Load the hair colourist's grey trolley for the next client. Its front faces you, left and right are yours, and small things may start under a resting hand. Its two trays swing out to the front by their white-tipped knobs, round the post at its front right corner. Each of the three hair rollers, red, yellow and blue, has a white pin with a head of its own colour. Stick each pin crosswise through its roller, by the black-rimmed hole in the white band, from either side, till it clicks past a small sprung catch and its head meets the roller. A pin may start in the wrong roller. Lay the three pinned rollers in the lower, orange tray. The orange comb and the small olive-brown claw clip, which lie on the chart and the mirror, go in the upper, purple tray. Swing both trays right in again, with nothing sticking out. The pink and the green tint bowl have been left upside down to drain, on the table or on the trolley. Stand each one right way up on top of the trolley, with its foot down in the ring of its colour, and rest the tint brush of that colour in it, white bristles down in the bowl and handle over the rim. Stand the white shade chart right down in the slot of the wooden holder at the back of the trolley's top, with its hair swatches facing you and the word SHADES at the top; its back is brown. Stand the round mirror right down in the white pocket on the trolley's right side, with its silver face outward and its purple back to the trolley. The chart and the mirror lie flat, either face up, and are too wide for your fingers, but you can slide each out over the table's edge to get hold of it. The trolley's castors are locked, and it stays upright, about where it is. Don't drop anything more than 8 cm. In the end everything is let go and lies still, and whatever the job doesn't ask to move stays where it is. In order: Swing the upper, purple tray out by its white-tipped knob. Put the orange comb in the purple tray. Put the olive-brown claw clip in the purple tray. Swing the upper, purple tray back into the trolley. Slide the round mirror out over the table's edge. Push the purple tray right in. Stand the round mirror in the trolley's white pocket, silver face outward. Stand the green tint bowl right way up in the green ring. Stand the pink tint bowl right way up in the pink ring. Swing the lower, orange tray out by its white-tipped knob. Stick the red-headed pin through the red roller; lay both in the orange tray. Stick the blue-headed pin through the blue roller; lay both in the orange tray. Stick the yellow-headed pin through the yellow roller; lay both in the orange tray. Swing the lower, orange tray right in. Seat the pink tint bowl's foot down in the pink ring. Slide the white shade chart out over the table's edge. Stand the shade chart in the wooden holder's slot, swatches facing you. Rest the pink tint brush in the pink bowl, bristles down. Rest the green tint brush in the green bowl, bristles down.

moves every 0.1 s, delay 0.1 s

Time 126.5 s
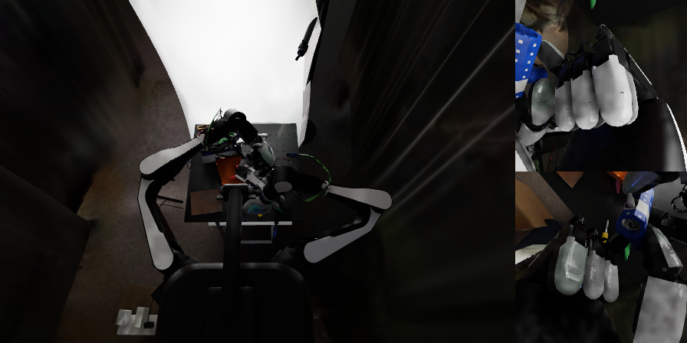C562 R500736356518571568548433556014 L492738365478544413583555507026

R500500500502499504490 L502500499
R498499500501500504490
R497499500501500503490
R496498501
R496498500
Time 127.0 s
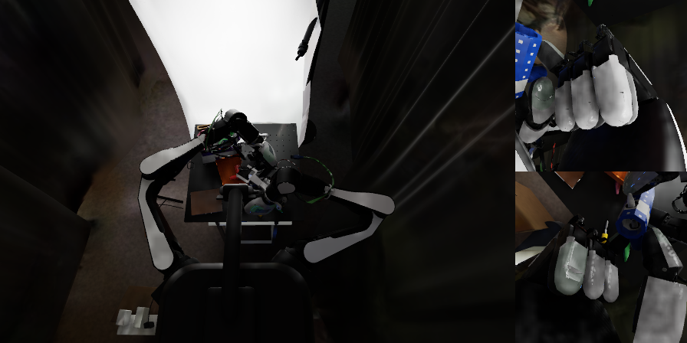C562 R501736356517570569549433556014 L493738365478545413584554507026

R496498500
R496498500
R496498501
R497498501
R498499501
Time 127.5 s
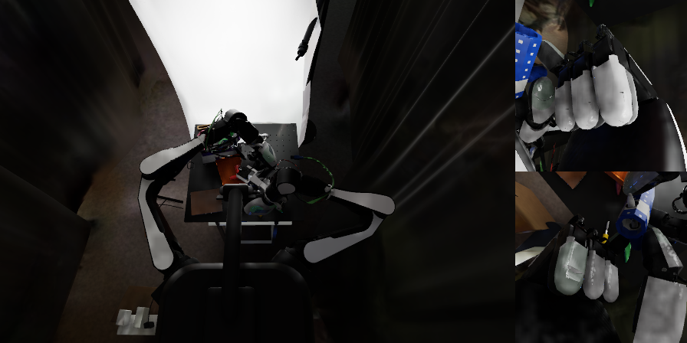C562 R501736356516570569550434556014 L493738365478544413584555506026

R498499501
R498499501
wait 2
R499499500500500500530
R499499500500500500530
R517509495499501501521
R541522488497502499514 L498501500
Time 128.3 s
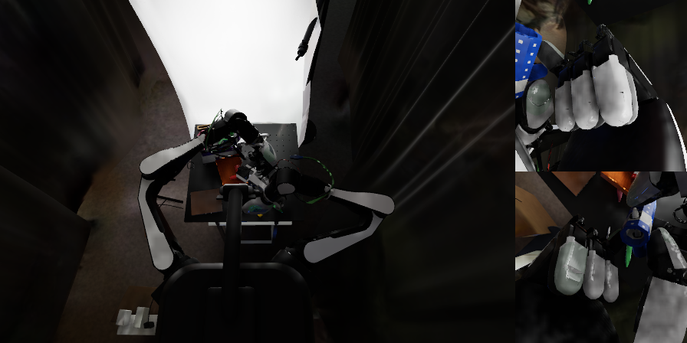C562 R499735356510568572551434555028 L494738365479545413584553507026

R560526488492509499509 L489509510512498493490
R570526489487515499507 L480517519523496484490
R571525492485517502506 L471520524529491480490
R570526494485517503505 L466522527529486481490
R567527498484519503505 L464525528530485483490
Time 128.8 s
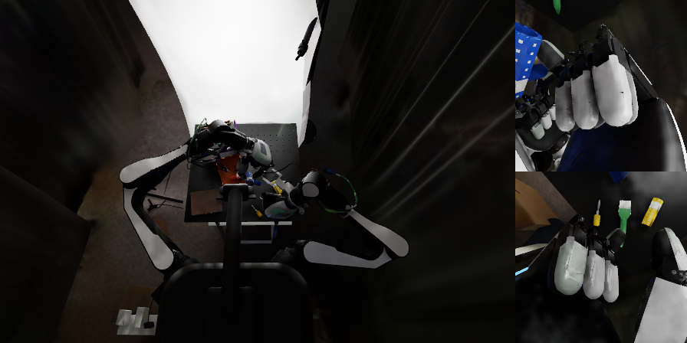C562 R523743355515576563560442556033 L489745372499576435592526528026

R563528499482519503505 L463526529530484485490
R556531508481519504505 L463523531532485488490
R551533516480520505505 L464519533534487491490
R537535529478521505505 L466519530530491496490
R523535538478521505505 L469520526525494499490
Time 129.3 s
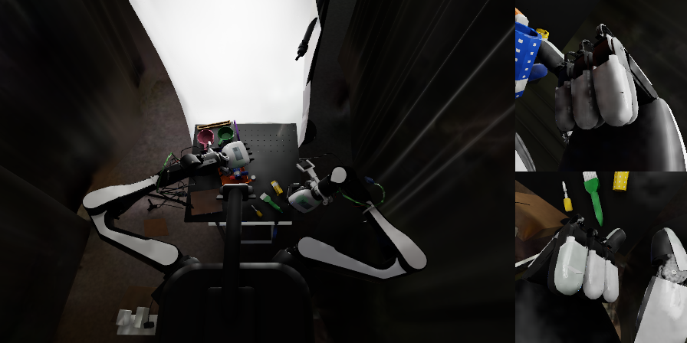C562 R547757364523592533581463547033 L475756387523596486586487549026

R505523525486511503505 L472523523520496500490
R497511506492502501500 L474524520517498501490
R494503492494498501500 L482515513510499501490
R499502492496498500500 L490506507503499501490
R501501493497499500500 L496499504
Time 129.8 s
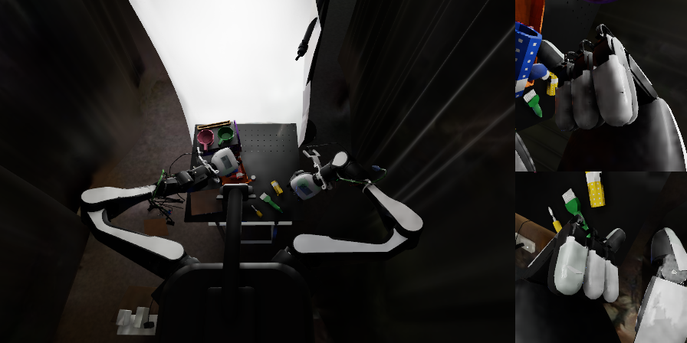C562 R548762372523595522586470541033 L466765393522597507585477548026

R502501493496500500500 L497499503
R501501495 L497499503
R501500497 L497499503
L498499502
L498500501
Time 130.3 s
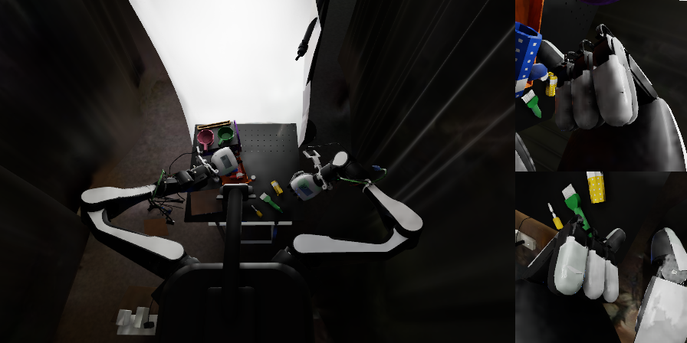C562 R548763371523596519586471543033 L466764393522597508585477548026

hold
hold
L502508489501500500490
L503514480502501500490
L506515476
L506516482
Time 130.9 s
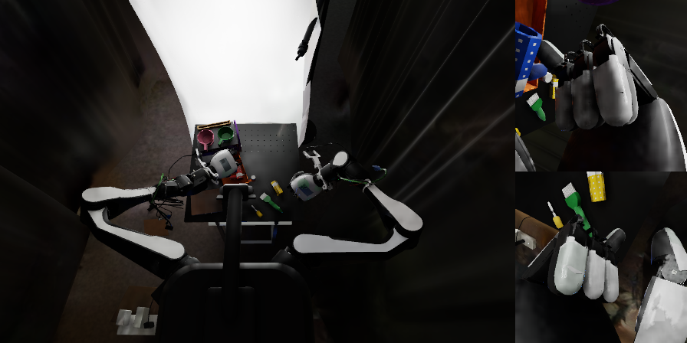C562 R548763370523596519586471543033 L465768390520597511585477547026

L504516490
L504514495
L503513495
L502509497
L499505501500497499490
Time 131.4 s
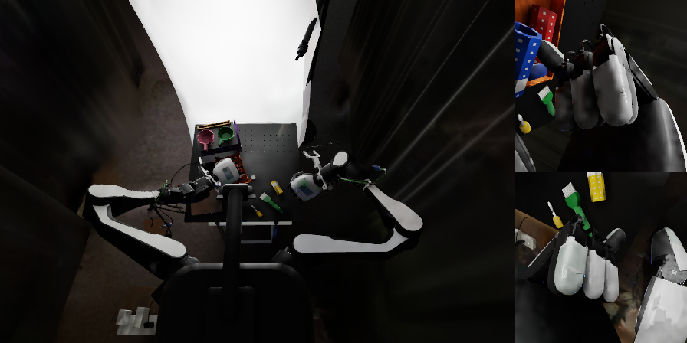C562 R548763370523596519586471543033 L467773386522597510585476546026

L498502505501494499490
L499501503500496499490
L501501497499495499490
L500500493499492500490
L500501491498492498490
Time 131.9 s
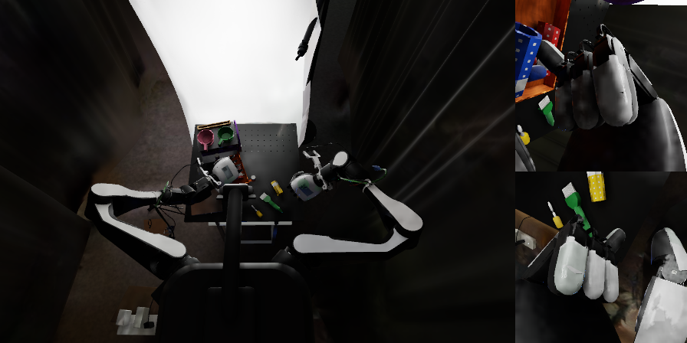C562 R548763370523596519586471543033 L464773389519597515580476556026

L505502491498497497490
L504501495
L502500498
L501500498
L501500498
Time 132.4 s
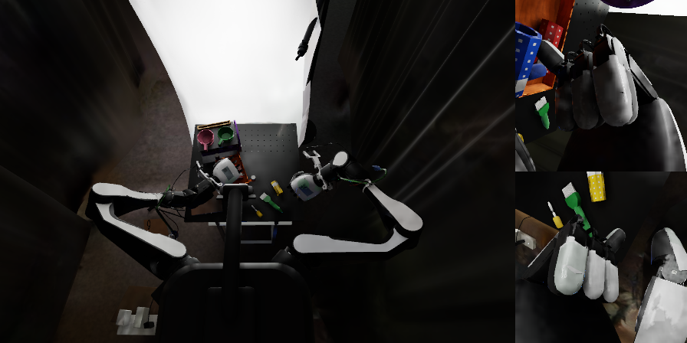C562 R548763370523596519586471543033 L465774387521597514578475558026

hold
hold
hold
hold
hold
R485511504495500507505 L501501499497502499490
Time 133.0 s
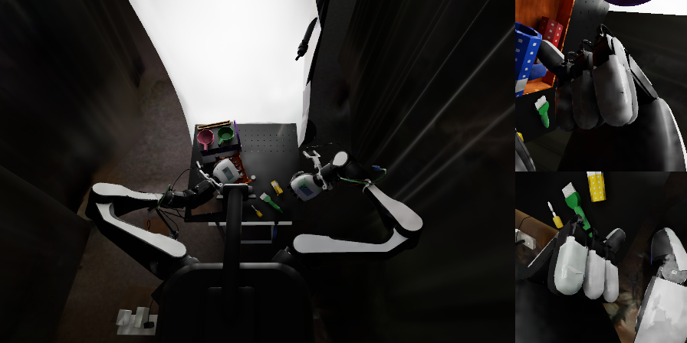C562 R548763370523596519586471543033 L466774386521597514578475558026

R470522508489500514505 L502502499494505497490
R460530510485500516506 L500502500493507497490
R456532510484499517505 L497503502493507498490
R454532509484499517506 L495502503497504501514
R453532508483498517506 L495501504501501503511
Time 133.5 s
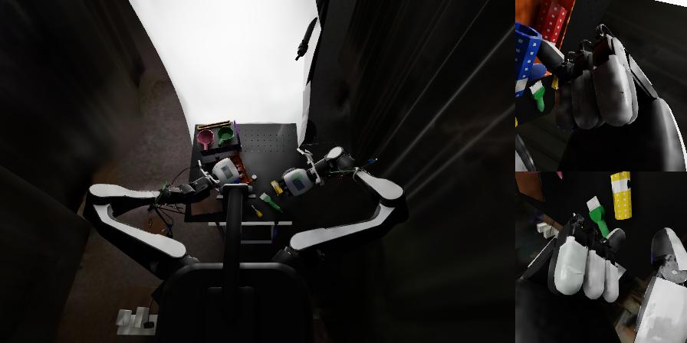C562 R533773375498600499590503544034 L468774385530596500581475553026

R467522504489498511505 L491479502501500501506
R481512499495498505505 L486457501
R492503497499498502505 L485464504
R498501499500499501505 L489483506503498502500
R500500500500500500505 L494500501
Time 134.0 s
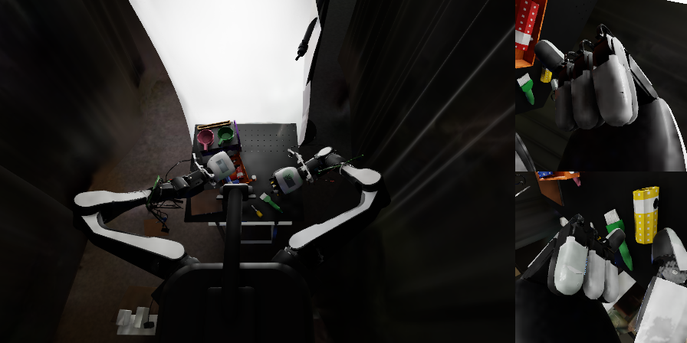C562 R525778376488599489588516545035 L464763386528596503581475553026

R500500500500500500505 L499501498
R500500500500500500505
R500500500500500500505
R500500500500500500505
R500500500500500500505
R498508499500500500505
R496515497500500500505
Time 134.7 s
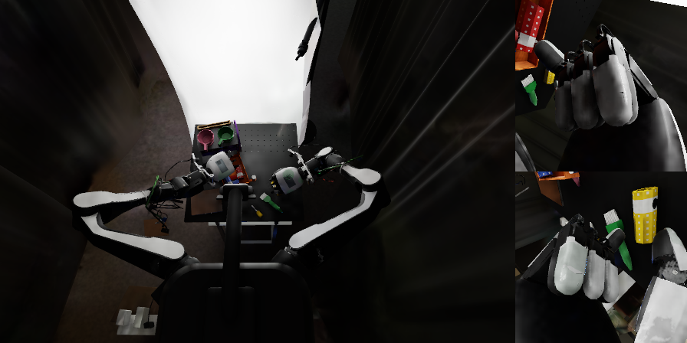C562 R525779376488599489588516545035 L464764386528596502581476553026

R495517495499500500505
R495515496499500499505
R495512497500500500505
R496510498500500500505
R498509497
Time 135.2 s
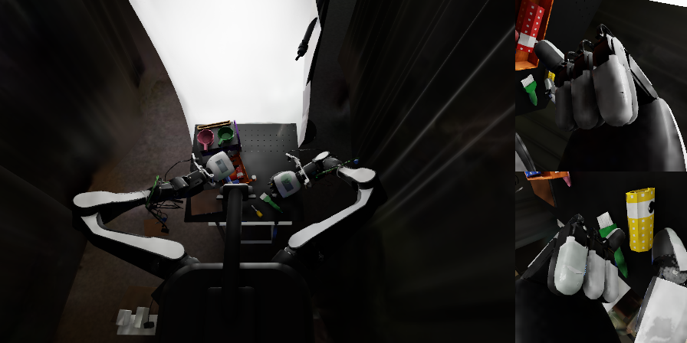C562 R523785374488599489588516545035 L464764386528596502581476553026

R497509498
R498507499
R498506499500500500496
R499506500
R498505500500500500465
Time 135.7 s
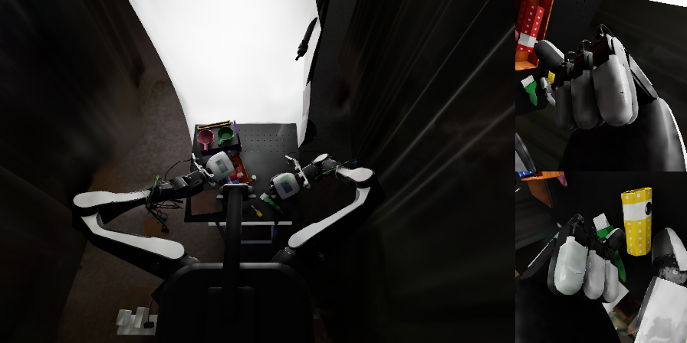C562 R523787374487598488588517545035 L464764386528596502581476553026

R498505500500500499466
R497503499500499500479
R498503499500499500479
R499503499500499499479
R498503498
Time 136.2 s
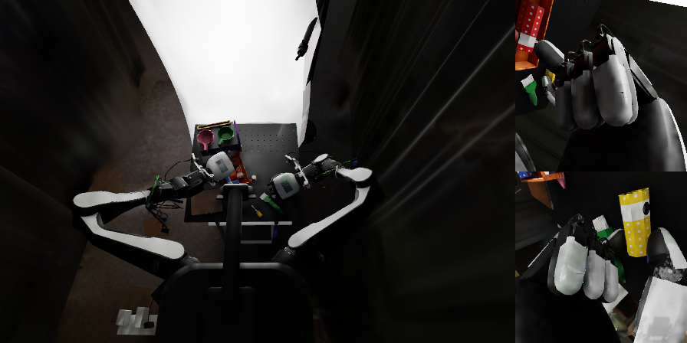C562 R523787374487599489588516545025 L464764386528596502581476553026

R499503499
R500503500
R500503500
R499502499
R499502499
R500503500
R500503500
R502482503499502499490 L514502487493507504500
R504462506498503498490 L528503473486513507500
R515451520497507497490 L535507467487514513500
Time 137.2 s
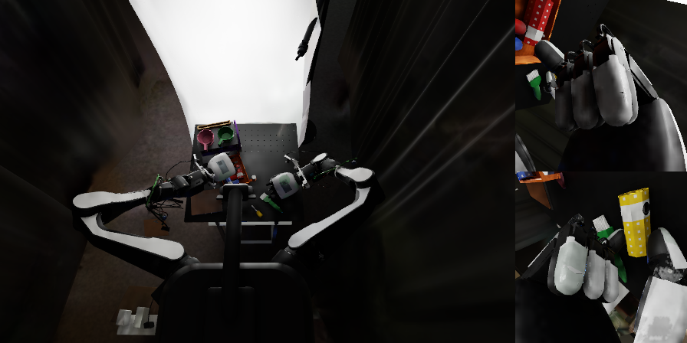C562 R522784373492598484589514544025 L468766380524596487585485550026

R525447537497513496490 L536511466490512517500
R531451545496516494490 L538520460490505516500
R530452544496515494490 L537523464498502517500
R518469527499508498490 L542524460501494513500
R508486512502502501490 L550521456503490508500
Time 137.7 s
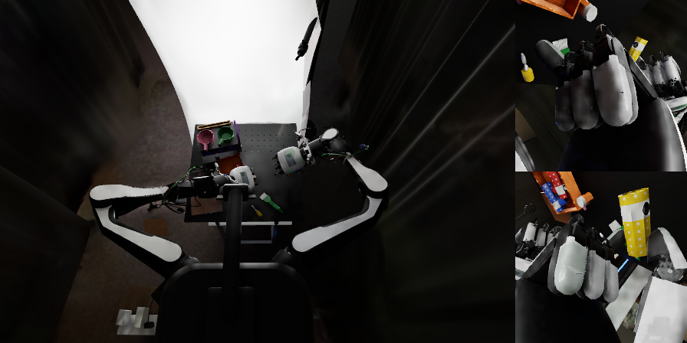C562 R532763391495598479597509522025 L481773365502595470587513548026

R503496499 L554518452504485496500
R501497497 L553516451505484486500
R501497498 L531509468504492490500
R502497498 L512504485502500497500
R502497499 L503500498
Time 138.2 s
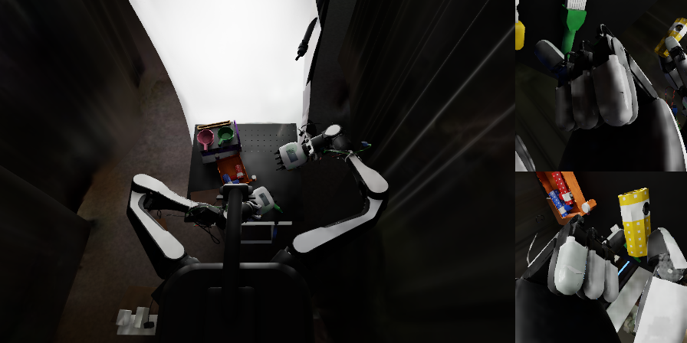C562 R532763391496598478597509523025 L499780348517595474577504564026

R501498499 L501500502
hold
hold
hold
hold
